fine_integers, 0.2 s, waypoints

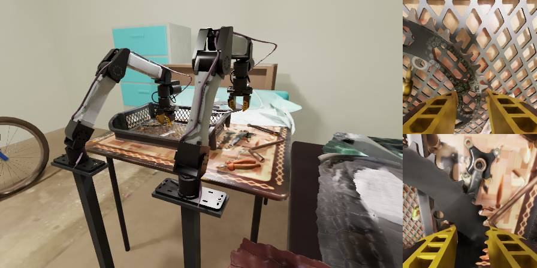R 411 -264 158, 13 0 -99, 7 -100 1, 33. L 415 116 43, -1 -1 -100, -1 -100 1, 34. Camera -414 -449 373, 85 37 -37, 40 -92 -1
41113,-26426,15789,31293,1132,2043,3256,41546,11618,4282,31356,-114,-147,3408

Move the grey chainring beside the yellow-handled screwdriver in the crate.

41108,-26427,15791,31292,1131,2042,0,41831,11517,3478,31333,167,15,0
